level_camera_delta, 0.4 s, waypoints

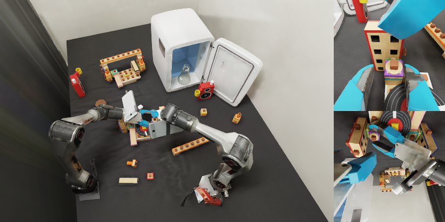R -17 875 518, -16 86 49, -97 -4 -24, 66. L -56 969 516, 84 52 18, 21 0 -98, 54. Camera 1030, 1 86 51, 100 -1 0

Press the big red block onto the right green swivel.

R419491394499444500501 L498499499500500502501
